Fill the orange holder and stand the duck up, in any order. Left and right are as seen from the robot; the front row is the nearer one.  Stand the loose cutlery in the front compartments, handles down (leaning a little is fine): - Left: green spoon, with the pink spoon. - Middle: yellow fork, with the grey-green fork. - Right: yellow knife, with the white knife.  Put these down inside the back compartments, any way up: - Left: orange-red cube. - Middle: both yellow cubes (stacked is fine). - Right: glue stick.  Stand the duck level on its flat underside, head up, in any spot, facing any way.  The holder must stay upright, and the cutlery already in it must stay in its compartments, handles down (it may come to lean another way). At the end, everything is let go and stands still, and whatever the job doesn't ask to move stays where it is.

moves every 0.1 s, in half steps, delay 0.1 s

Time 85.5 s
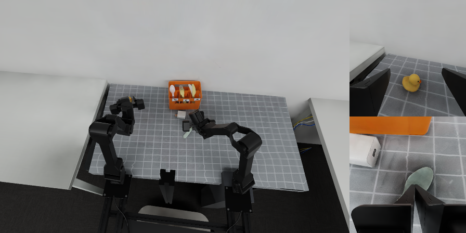C561 R537755375496580560600501506000 L432729405475529592596500526075

R498510478
R499496490488506503540
R502482498481514506540
R498482502473520509540
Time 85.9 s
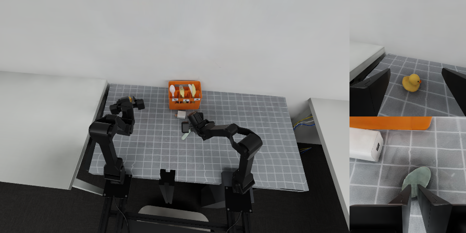C561 R536755372497585553600502501029 L432729405475529592596500526075

R495488509473526513525
R497492510473528513507
R501494506473530511500
R500496502471530509500
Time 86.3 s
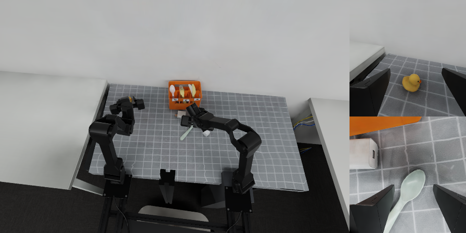C561 R535752374499593537598509482055 L432729405475529592596500526075

R500496502473530509500
R500496500473530509500
R502496500473530507500
R504494496472532505500
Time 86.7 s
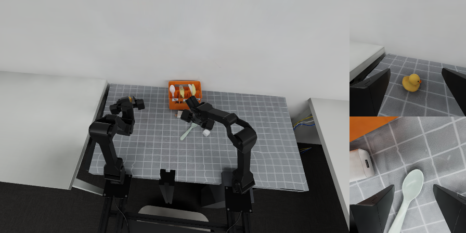C561 R535751374500598519591508459055 L432729405475530592596500526075

R505496493474532505500
R505496493476532504500
R505496493476530504500
R503498494484518502500
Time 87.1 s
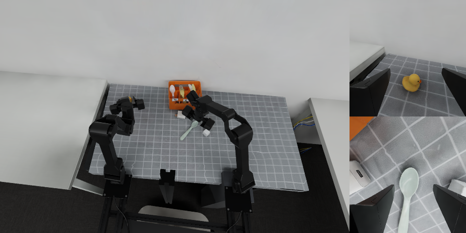C561 R536750373500600503579502439055 L432729405475530592596500526075

R500500498494506501500
hold
hold
hold
